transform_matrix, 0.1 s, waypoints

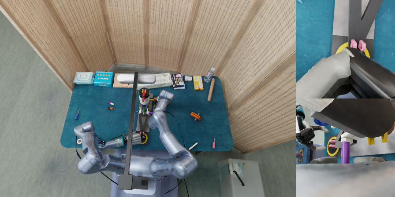R 429 -70 133, -57 53 -64, 73 -3 -68, 29, tips -10 101 119, -23 123 145, -29 85 92, -45 83 82, -60 78 70. L 232 46 48, 38 -18 -91, 2 -98 20, 70, tips 0 81 130, 14 139 146, 19 65 66, 34 65 59, 50 71 53. Camera -83 -48 1322, 46 2 -89, 5 -100 0
right matrix: 0.375 0.734 -0.565 0.429 0.850 -0.030 0.525 -0.070 0.369 -0.678 -0.636 0.133; gripper: 0.029; thumb: -0.010 0.101 0.119; index: -0.023 0.123 0.145; middle: -0.029 0.085 0.092; ring: -0.045 0.083 0.082; little: -0.060 0.078 0.070
left matrix: 0.924 0.016 0.383 0.232 0.092 -0.979 -0.180 0.046 0.372 0.202 -0.906 0.048; gripper: 0.070; thumb: 0.000 0.081 0.130; index: 0.014 0.139 0.146; middle: 0.019 0.065 0.066; ring: 0.034 0.065 0.059; little: 0.050 0.071 0.053

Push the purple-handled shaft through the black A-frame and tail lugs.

right matrix: 0.382 0.728 -0.569 0.429 0.849 -0.034 0.527 -0.072 0.364 -0.684 -0.632 0.133; gripper: 0.036; thumb: -0.010 0.102 0.118; index: -0.023 0.122 0.145
left matrix: 0.923 0.013 0.385 0.232 0.082 -0.983 -0.163 0.048 0.376 0.182 -0.909 0.041; gripper: 0.075; index: 0.014 0.138 0.146
